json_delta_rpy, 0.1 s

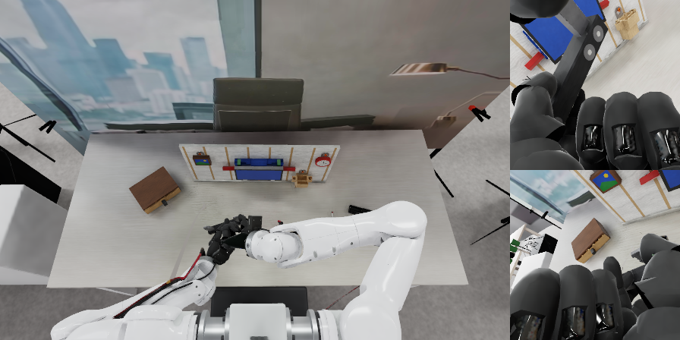R 332 76 268, 89 4 -46, 19 -94 28, 29, tips -21 -128 193, -10 -164 193, -19 -118 105, -9 -115 98, 5 -116 88. L 339 110 174, 95 -25 21, 14 -27 -95, 20, tips -17 139 199, -10 161 189, -13 122 113, 1 121 103, 13 122 91. Camera 22 -5 1233, 45 1 -89, -2 -100 -2

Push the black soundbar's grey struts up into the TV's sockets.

{"right": {"position": {"x": 5.2, "y": -0.6, "z": 10.4}, "rotation": {"roll": 1.8, "pitch": 1.5, "yaw": -2.1}, "grip": 0.26, "thumb": {"thumb_x": 1.9, "thumb_y": -2.1, "thumb_z": -0.9}}, "left": {"position": {"x": 9.9, "y": -6.5, "z": -6.5}, "rotation": {"roll": 0.9, "pitch": 0.0, "yaw": -0.9}, "grip": 0.00}}
